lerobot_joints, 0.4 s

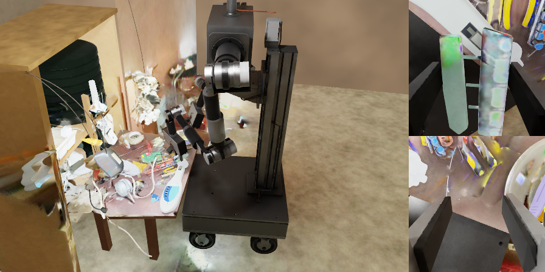R joints 86 -69 -129 -108 8 70 27, 286 -174 153, 34 18 -92, 30 -95 -8, 32. L joints -84 -100 149 -90 0 91 -99, 311 21 131, -11 -17 -98, 65 -76 6, 41. Torso joints 492. Base. Camera 27 1542 1319, 8 -82 -56, -100 -10 0
{"right_j1.pos": 86.3, "right_j2.pos": -68.8, "right_j3.pos": -129.1, "right_j4.pos": -108.3, "right_j5.pos": 8.0, "right_j6.pos": 69.6, "right_j7.pos": 26.6, "right_grip.pos": 40, "left_j1.pos": -84.1, "left_j2.pos": -100.2, "left_j3.pos": 149.0, "left_j4.pos": -89.8, "left_j5.pos": -0.4, "left_j6.pos": 90.5, "left_j7.pos": -98.9, "left_grip.pos": 50, "t1.pos": 491.9, "forward.pos": 0.0, "left.pos": 0.0, "turn_left.pos": 0.0}

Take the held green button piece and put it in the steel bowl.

{"right_j1.pos": 81.2, "right_j2.pos": -68.1, "right_j3.pos": -139.8, "right_j4.pos": -110.0, "right_j5.pos": -6.4, "right_j6.pos": 48.1, "right_j7.pos": 23.3, "right_grip.pos": 40, "left_j1.pos": -84.1, "left_j2.pos": -100.2, "left_j3.pos": 149.0, "left_j4.pos": -89.8, "left_j5.pos": -0.4, "left_j6.pos": 90.5, "left_j7.pos": -98.9, "left_grip.pos": 45, "t1.pos": 491.9, "forward.pos": 0.0, "left.pos": 0.0, "turn_left.pos": 0.0}
